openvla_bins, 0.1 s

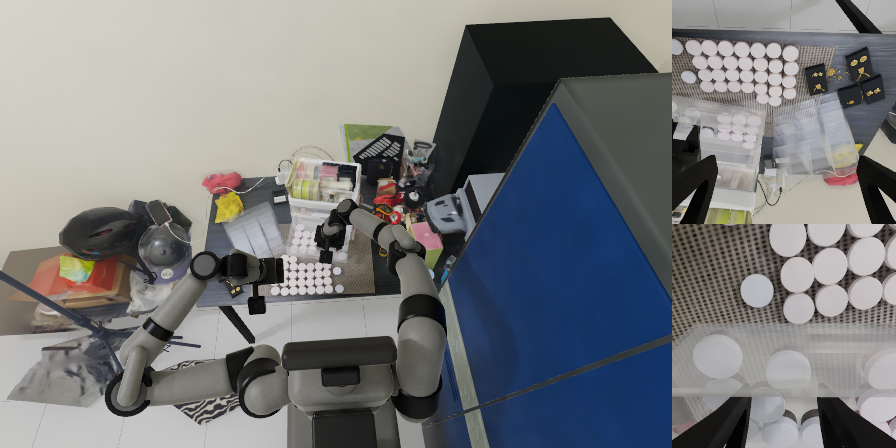R -18 85 1303, 2 54 84, -99 -11 10, 41. L -209 145 1026, -1 25 97, -100 8 -3, 89. Camera 1255, -2 -54 -84

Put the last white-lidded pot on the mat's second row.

128 128 128 127 128 128 121 128 128 128 128 128 128 253
